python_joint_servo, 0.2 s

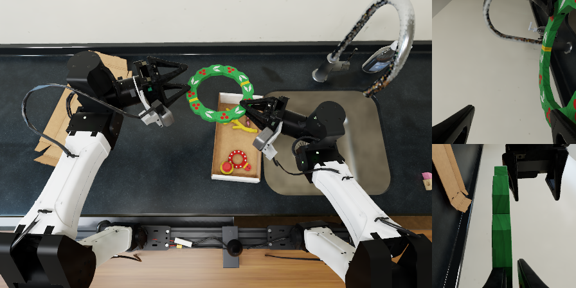R joints 7 77 36 40 -61 -83, 326 -66 258, 39 92 -2, 14 -4 99, 11. L joints -2 84 62 9 67 97, 372 80 317, 34 -94 -9, -11 5 -99, 65. Camera 90 1 780, 26 1 -96, 0 -100 -1
right.servo_j([0.116, 1.351, 0.637, 0.692, -1.065, -1.454])
right.gripper.move(0.011)
left.servo_j([-0.035, 1.463, 1.083, 0.157, 1.173, 1.701])
left.gripper.move(0.065)

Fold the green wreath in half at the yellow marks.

right.servo_j([0.115, 1.350, 0.637, 0.692, -1.065, -1.454])
right.gripper.move(0.000)
left.servo_j([-0.094, 1.527, 1.065, 0.254, 1.076, 1.644])
left.gripper.move(0.066)
